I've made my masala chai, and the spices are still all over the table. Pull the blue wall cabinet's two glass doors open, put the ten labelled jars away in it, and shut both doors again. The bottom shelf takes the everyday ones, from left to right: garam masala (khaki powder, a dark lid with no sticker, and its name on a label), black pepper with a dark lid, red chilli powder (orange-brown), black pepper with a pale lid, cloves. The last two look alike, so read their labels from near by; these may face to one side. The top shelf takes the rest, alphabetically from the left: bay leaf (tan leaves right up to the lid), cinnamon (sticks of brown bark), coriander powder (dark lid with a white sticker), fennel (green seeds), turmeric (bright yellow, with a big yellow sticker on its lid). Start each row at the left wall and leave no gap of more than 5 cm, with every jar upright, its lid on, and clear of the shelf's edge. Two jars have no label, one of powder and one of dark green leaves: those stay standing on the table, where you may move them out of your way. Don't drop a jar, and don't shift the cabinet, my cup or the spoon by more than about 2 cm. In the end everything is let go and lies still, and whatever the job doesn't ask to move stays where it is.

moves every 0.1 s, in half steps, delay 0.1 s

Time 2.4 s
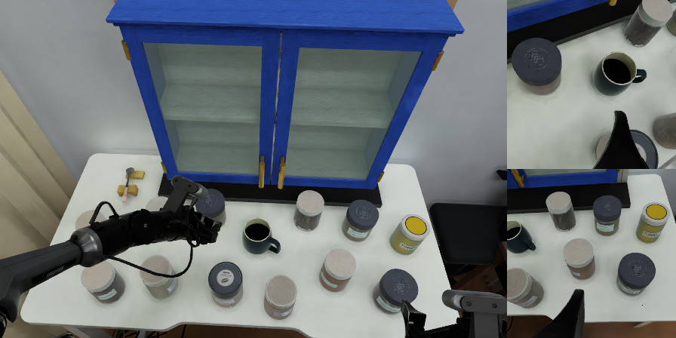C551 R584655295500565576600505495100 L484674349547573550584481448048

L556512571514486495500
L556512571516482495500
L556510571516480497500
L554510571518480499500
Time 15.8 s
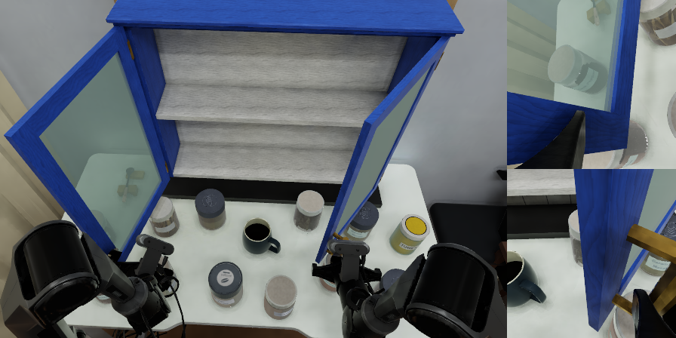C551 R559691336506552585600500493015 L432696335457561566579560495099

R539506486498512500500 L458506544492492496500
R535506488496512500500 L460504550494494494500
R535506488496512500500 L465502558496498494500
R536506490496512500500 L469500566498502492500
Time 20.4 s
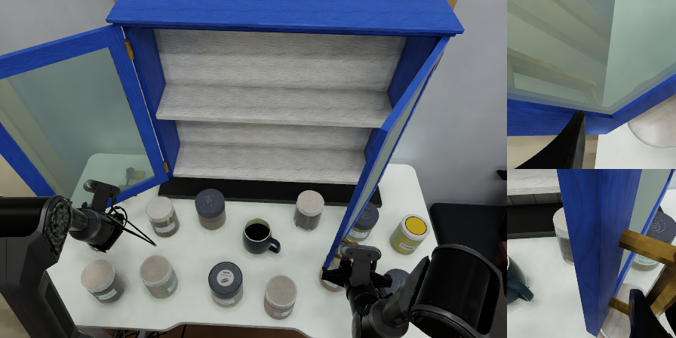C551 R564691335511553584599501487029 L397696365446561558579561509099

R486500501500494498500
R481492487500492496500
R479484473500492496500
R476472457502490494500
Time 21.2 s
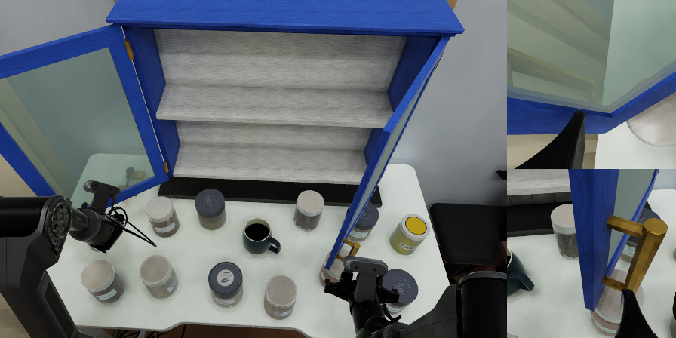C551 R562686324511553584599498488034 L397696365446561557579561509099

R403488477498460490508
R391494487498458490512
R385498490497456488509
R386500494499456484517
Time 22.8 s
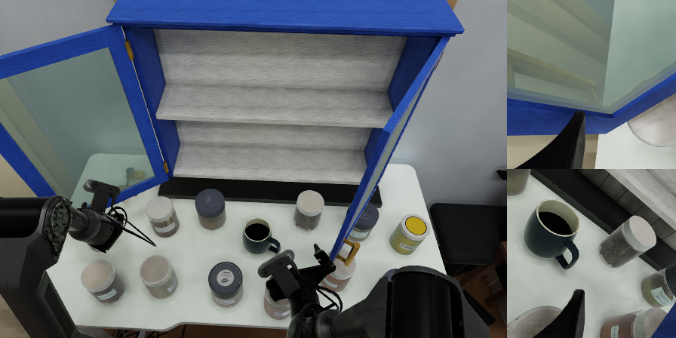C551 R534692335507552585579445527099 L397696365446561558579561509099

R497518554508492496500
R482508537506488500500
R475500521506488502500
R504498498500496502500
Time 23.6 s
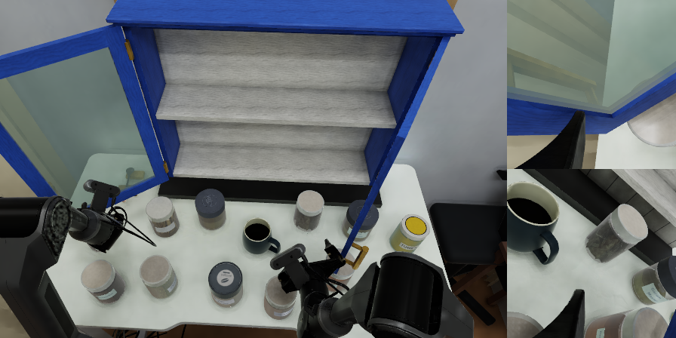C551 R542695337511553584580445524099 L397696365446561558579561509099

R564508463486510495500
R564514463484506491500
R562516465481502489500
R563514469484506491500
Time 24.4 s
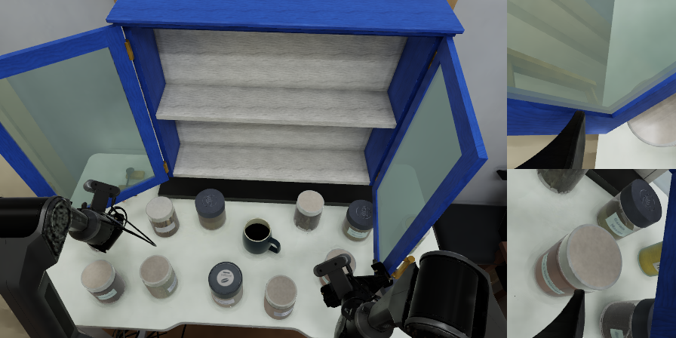C551 R569698327531564570581444515099 L397696365446561558579561509099

R568496503496530508500
R569496509496528504500 L513494481
R569496513496526500500 L526490463
R571496517494522494500 L540478450
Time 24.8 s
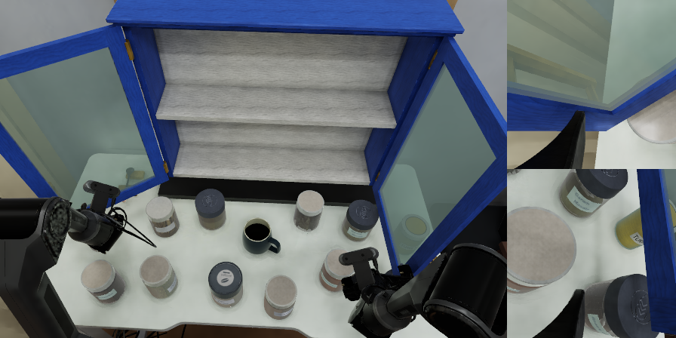C551 R584697327544566561585447497099 L399695363447562557579561508099

R571494521492518492500 L548468448504500502500
R567494529492514492500 L543466474514506499500
R566494535492512492500 L534470500524512497500
R560494545494510492500 L530480533532520490500
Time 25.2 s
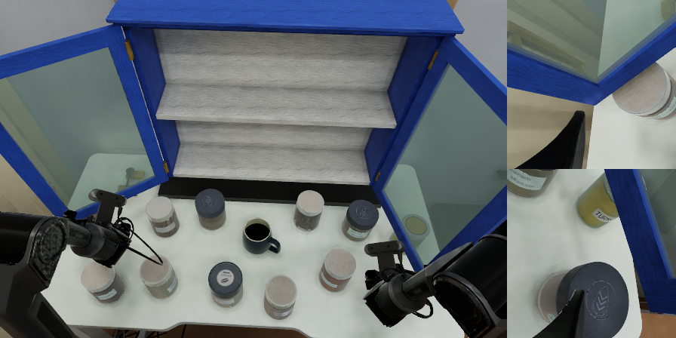C551 R599697327556568548581443485099 L406691356449560561580559509099

R563494551496508492500 L533486554535526484500
R565496555494504490500 L541498556531530476500
R567496559494500490500 L548512548525532473500
R567494561491492488500 L558520535516534467500
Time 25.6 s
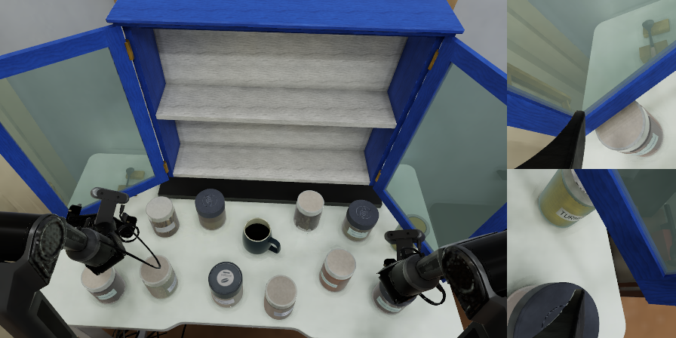C551 R612697331563567538577440477099 L412690364466553577587549505099

R567492563489486488500 L561524529514532463500
R565492567487480487500 L565526517508530462500
R566490573487478487500 L566530507504530460500
R558490575492480490500 L564530495498528462500
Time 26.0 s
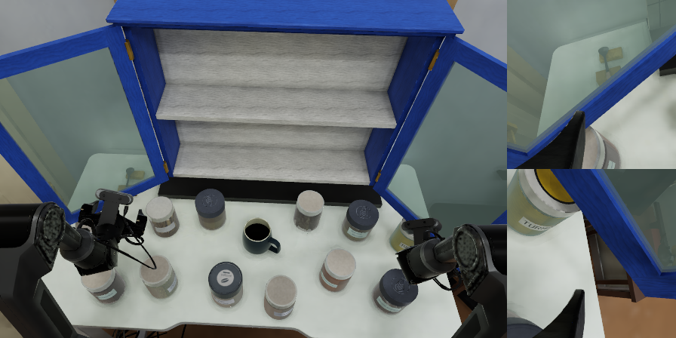C551 R624697337566567534575436482099 L421694368490553584595530492099

R548488576496482492500 L558528491496524464500
R537488570500482494500 L550522490497518470500
R521488557500482494500 L534516492497512480500
R515488553500482494500 L528514493497510484500
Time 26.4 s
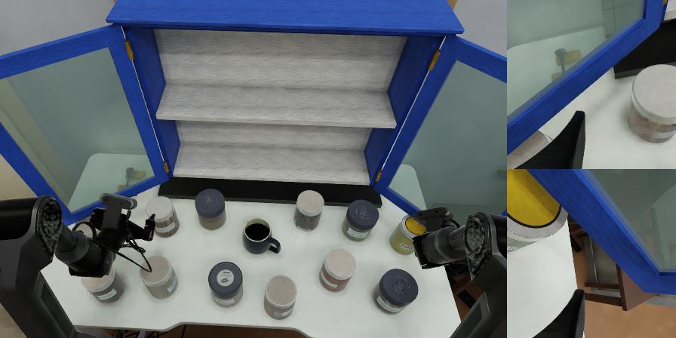C551 R632697343566567534574435483099 L429697366508555583597514482099

R511490554502482496500 L524512495497508486500
R511490554502484496500 L524514493497508484500
R509490552502484496500 L522512493497508486500
R506490550502484496500 L520512495497506488500
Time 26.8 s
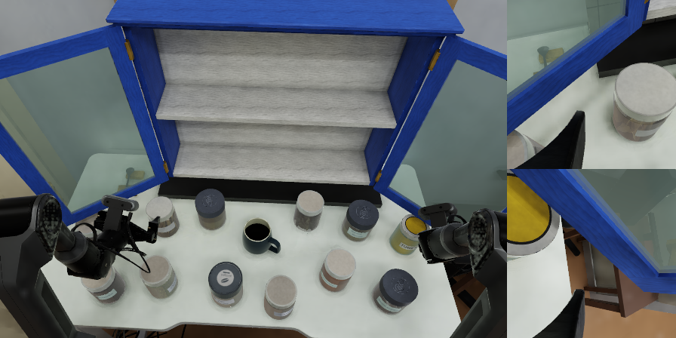C551 R635697346566567535575436483099 L432698365514556582597507478099

R504490548502482496500 L518510495497506488500
R504490548502482496500 L518510495497506488500
R504490548500482496500 L518510495497506488500
R500490544500484496500 L514508497498504492500
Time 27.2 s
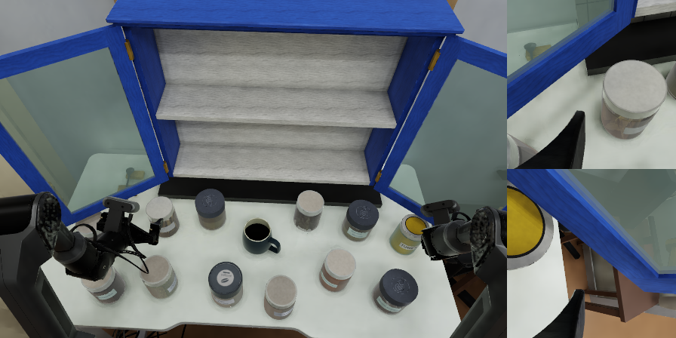C551 R637697348565567536575436483099 L434699364519557580597502475099

R496490540500484496500 L510506500500502494500
R494490534500484496500 L506506500
R494490532500486496500 L504506500
R494490532500486496500 L504504500
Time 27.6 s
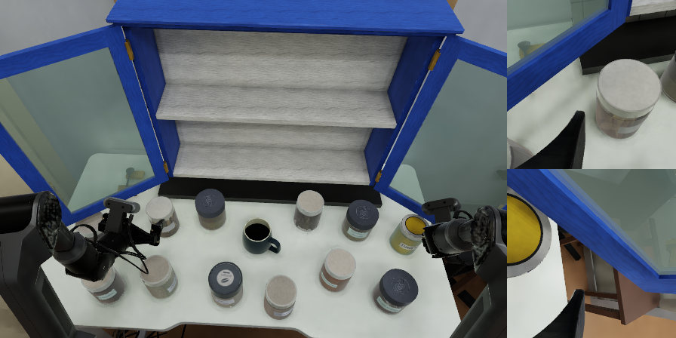C551 R637697349565567536575436484099 L434700364520556580597501475099

R494490532500486496500 L504504500
R493490528500486496500 L504502500
R495492520500490496500
R497496512500494498500
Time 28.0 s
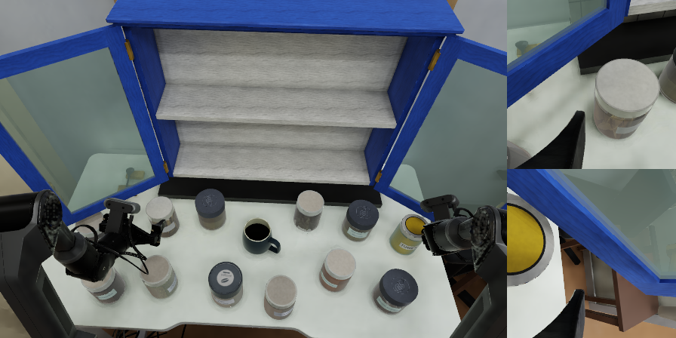C551 R637696352564566539575435488099 L435700364521556580597500475099

R498498504
hold
hold
hold
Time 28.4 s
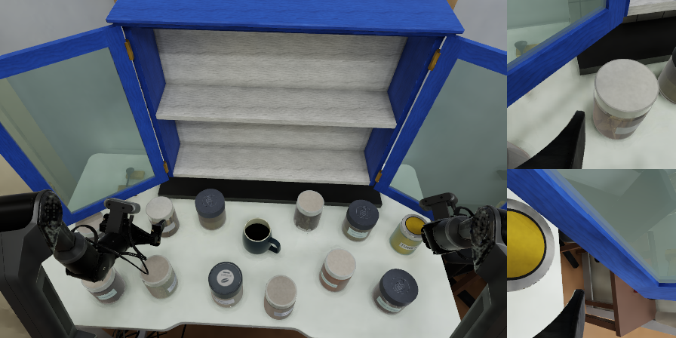C551 R637696353564566540575435489099 L435700364521556580597499475099

hold
R485494481 L503518512
R470488465 L503534526
R456476452502504500500 L504546540
R449466446504508500500 L505546552
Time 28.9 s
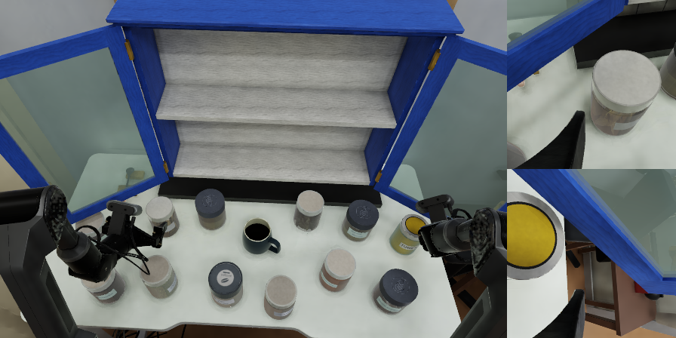C551 R632695350562567541576435492099 L436706365522558579597497474099

R454470456514514501500 L507548556
R460478466520518505500 L507550558
R471494485531522511500 L507552556
R480504499537526512500 L507552556
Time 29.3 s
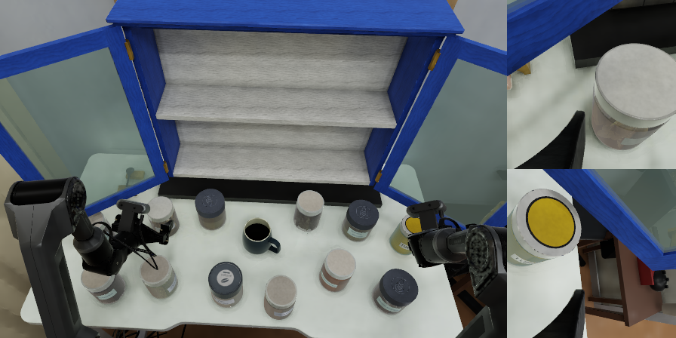C551 R624692346562565543577439482099 L437716373522558579597497474099

R482510509541526516500 L509548554
R481516513541524516500 L509546552504500504500
R477518513541520518500 L508538546504500504500
R475518513539520520500 L506532542
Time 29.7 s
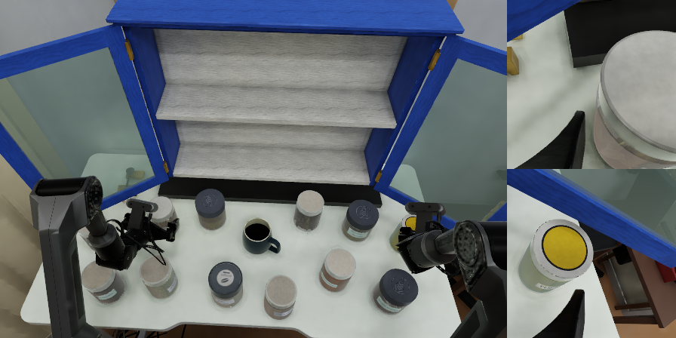C551 R620695349562562549579453459099 L438725379522558579597498474099

R473518513539518522500 L503518530504498504493
R473518513539516524500 L501506520504498502493
R471518511537514526500 L501498512504500502460
R467518512537512526500 L499494512504500502461
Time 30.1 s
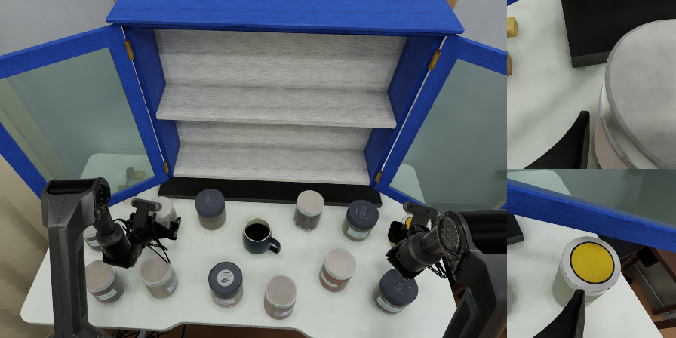C551 R614698352558559556579475445099 L439728381522557579597498475079

R465518512535512528500 L499494512504500502475
R465518512534512530500 L499494512504500502476
R478510505523508521500 L498494510504500502490
R492504498512506509500 L500494508502500502490
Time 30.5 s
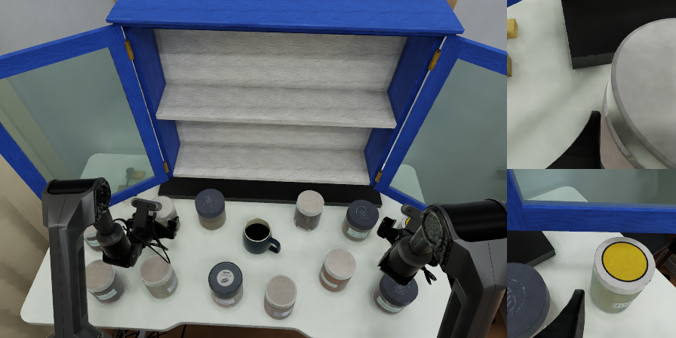C551 R608701355552558563578499437099 L439728382522557579597498475079

R502500494 L500496506502500502490
R506500494 L500496504
R506498494
R508498494 L498488496
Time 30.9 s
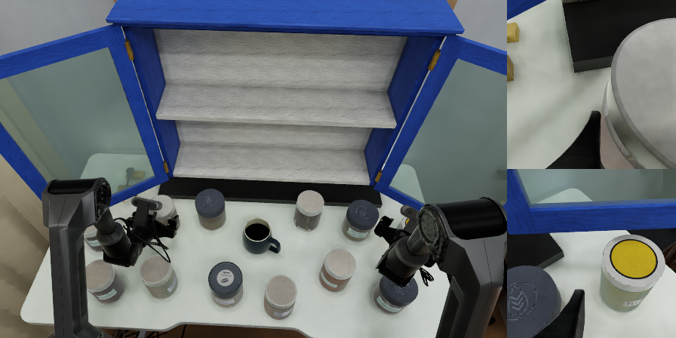C551 R607701355551557564578500437099 L439728383521556580597499475079

R506498494 L496478492
R504500494 L485466477
R504500496 L476462463
L478472463
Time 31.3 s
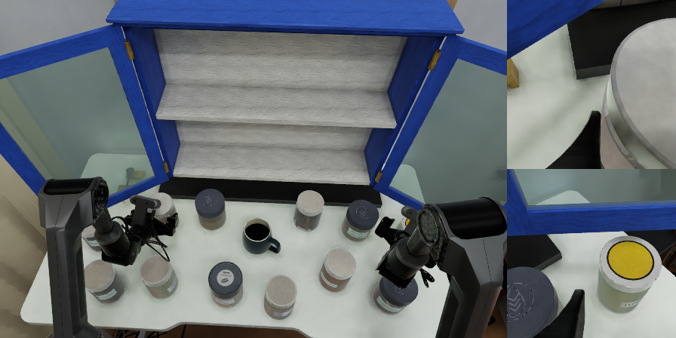C551 R608701354552557564578500437099 L437723381521556580597500475079

L487468473
L493464480
L497460486
L497468484
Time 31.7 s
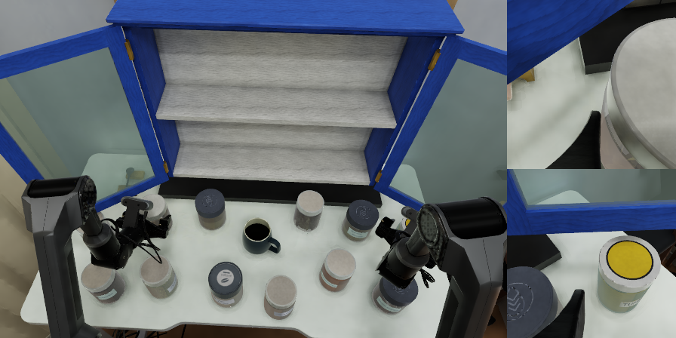C551 R608701354552557564578500437099 L435718379521555581597500475079

L497478482
L497484482
L497486484
L497484484
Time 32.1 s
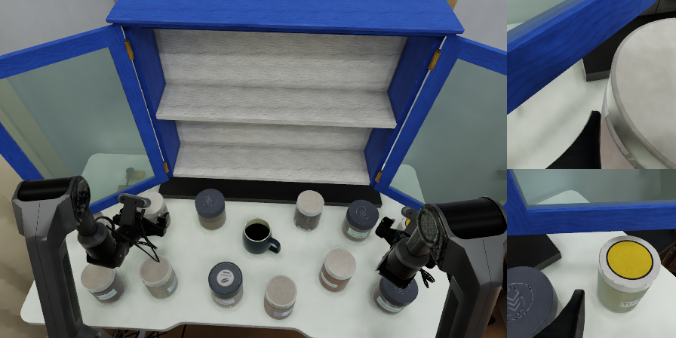C551 R608701354552557564578500437099 L434714378521555581597501475079

L497484484
L497490484
L499496486
L501500488
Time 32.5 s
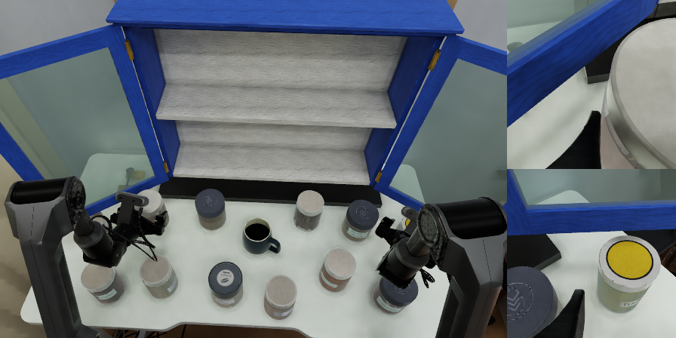C551 R608701354552557564578500437099 L434712377521555581597501475079

L501500488
L501500488
L502500490
L500502492
L500502496
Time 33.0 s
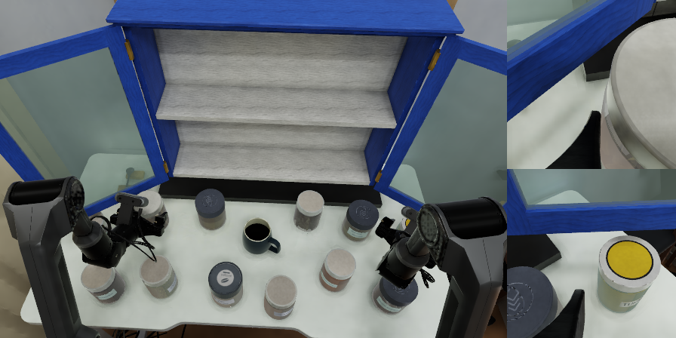C551 R608701354552557564578500437099 L434712376521556580597500474079

hold
hold
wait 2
R506516510 L514478497498502498490
R515530519 L528458495496504494490
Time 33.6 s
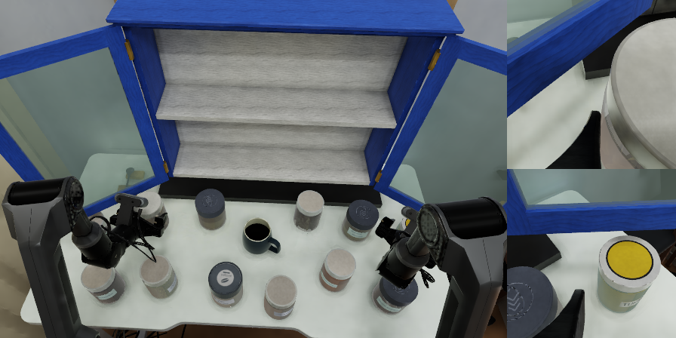C551 R608702354552557563577499437099 L434712376521556580597499475079

R519538527 L542438494496508492490
R522534535 L552432493496510492490
R520532535 L554434493496510494490
R518532533 L554434491496510494490
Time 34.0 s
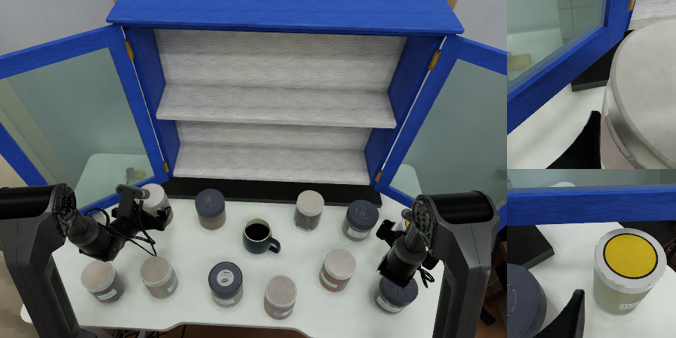C551 R611709356553558562577498436099 L441700375527556578596495471079

R518532533 L554434491496510496490
R518532533 L554432491496510496490
R513520527 L538452496498506498490
R513520527 L534446502
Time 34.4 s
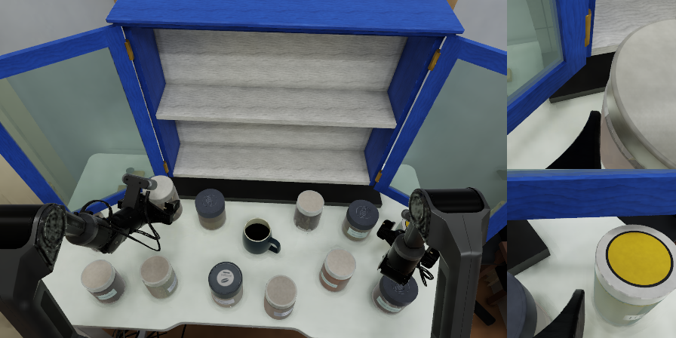C551 R614715360552558562577498436099 L449690373532558575594492466079

R515524529 L535434510500500500490
R518530533 L541418512
R513520527 L529438513
R513520527 L521436515496492502490
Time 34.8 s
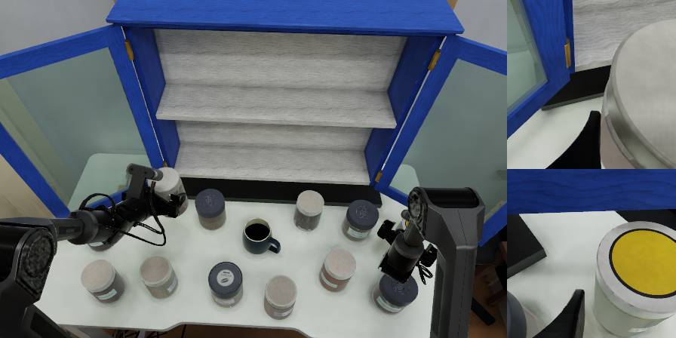C551 R616720362552558562577499436099 L453682373532559575594492466079

R515526529 L515428521492484504490
R517526529 L513424523492482502490
R515522527 L513418525494476498490
R513518525 L513416525494472494490
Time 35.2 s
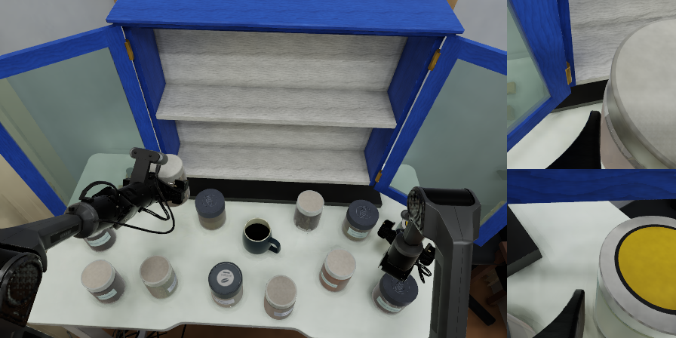C551 R618724365552558562577499436099 L455672375525562574596494473079

R511516525 L515414527494470494490
R509508520504498500490 L515410527498470494490
R505502516504498500490 L517408525500472496490
R503496512504498500494 L519406523502474496490
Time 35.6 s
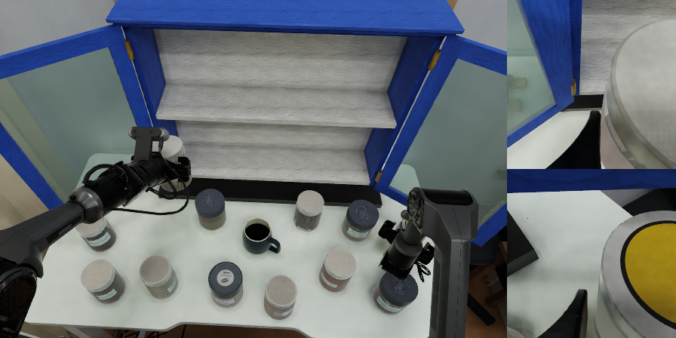C551 R620728367552558562577499437090 L458657380513565575599491491079

R503494512 L515432517502482496490
R503494512504500500462 L513432517504484500490
R503496512504500500462 L513426521504482506490
R502496510504500500476 L515414527506480508490
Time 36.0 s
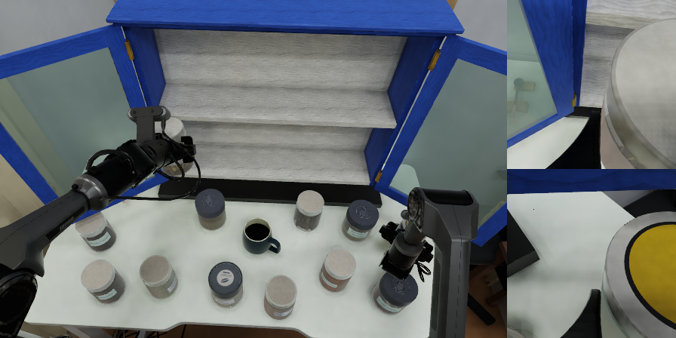C551 R620728367552558563577499437077 L460645382505563577600490502079

R502496508502500500475 L514414533507478512490
R502496506502500500475 L514420537509478514490
R500496504 L512432535507480514490
R500498504 L510448550507482512490
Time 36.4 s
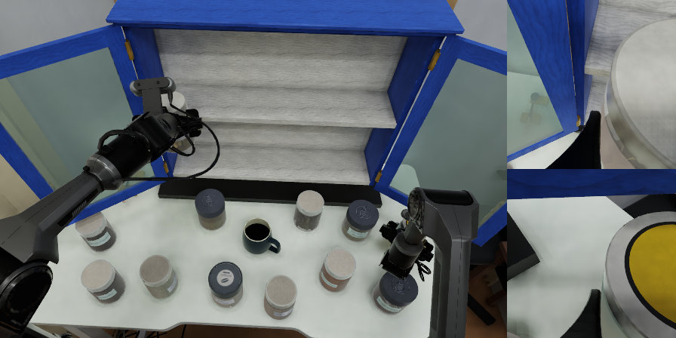C551 R620727368552557563577500437077 L462631388492559580599496513079

L509460562506484510490
R496488500 L510478574504488506490
R492478496 L510494580502494504490
R471478483 L506504582
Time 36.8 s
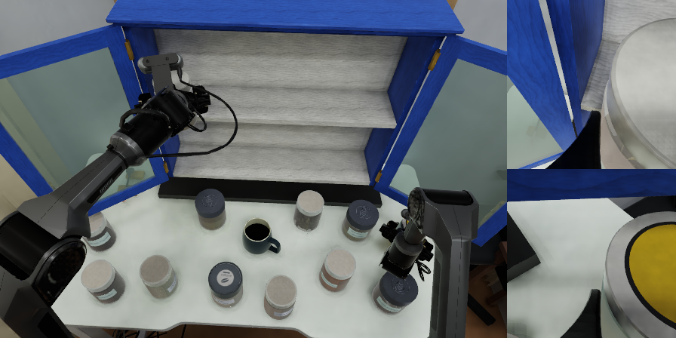C551 R620727368552558563577500437077 L464626399485556581598498520079

R455478472 L504512580
R444468469 L505514572
R447456471 L505514564
R463438478506502496490 L506512548
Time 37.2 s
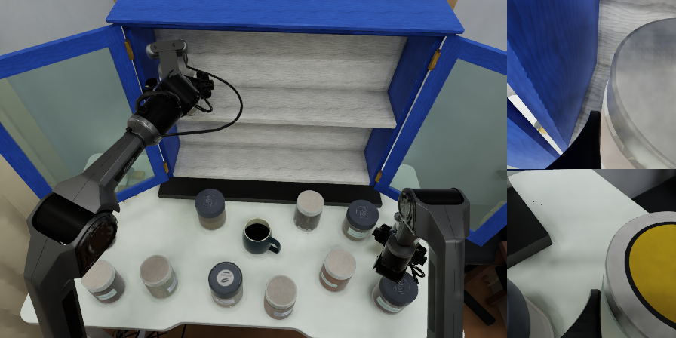C551 R612726363550560562578499438077 L464628411483556581598499521079

R477432487506504496490 L506510532
R490436490506504496490 L505508522
R492448492 L505506518
R493460488 L505504516
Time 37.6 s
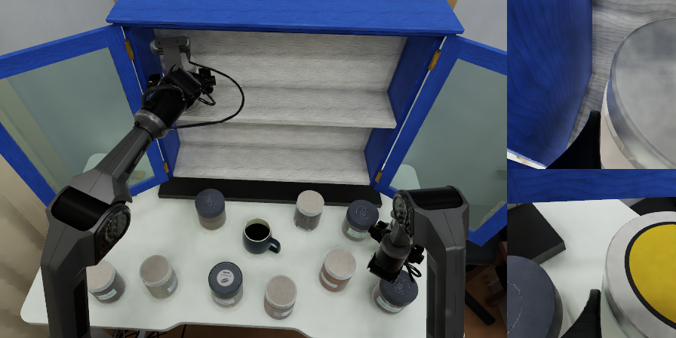C551 R609717363552557564577501436077 L464630415483557581598499521079

R493468488 L505504514
R496476490 L504502510
R498482492 L505504512
R498486494 L505506516
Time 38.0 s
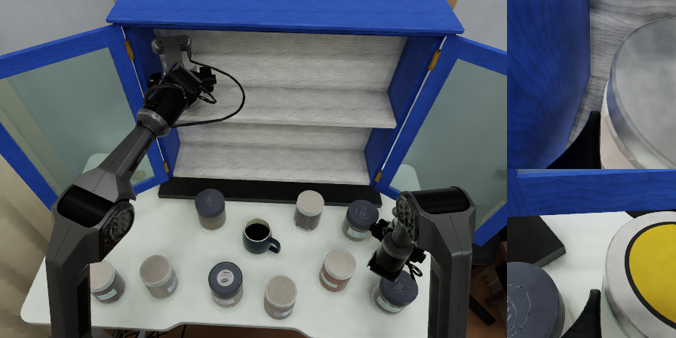C551 R608714362552557563577500436077 L464630417483557581598499521079

R498488494 L503508520
R498488494 L503508520
R498488494 L505506514
R500492496 L504504508
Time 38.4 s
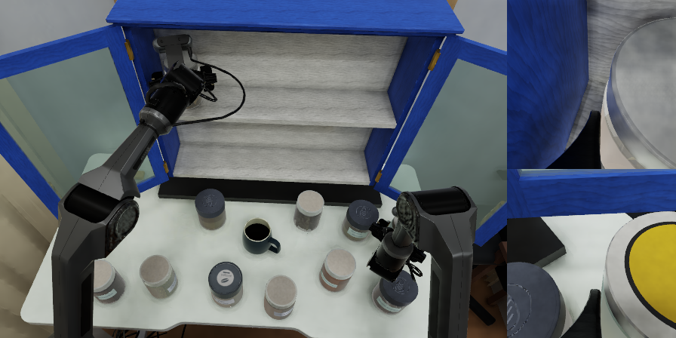C551 R608713361552557563577500436077 L464631419483557581598499521079

R500496498 L504502504
L504500504
L504500504
L504500504
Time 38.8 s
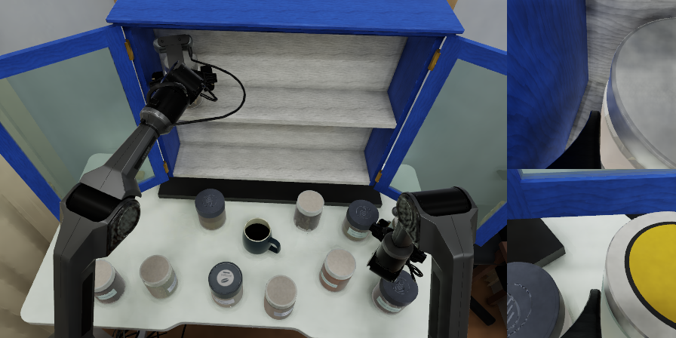C551 R608713361553557563577500436077 L464632419483557581598499521079

hold
hold
hold
hold
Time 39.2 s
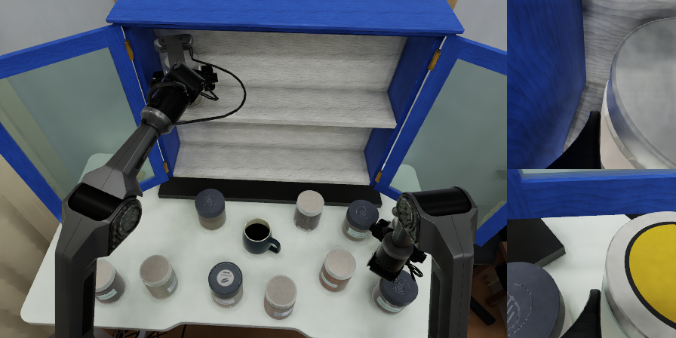C551 R608713361553557563577500436077 L465632420484557581598499520079

hold
L500502500
R500498500 L500504500
L500504500502500500517
L500504500502500500517
L500504500502500500511
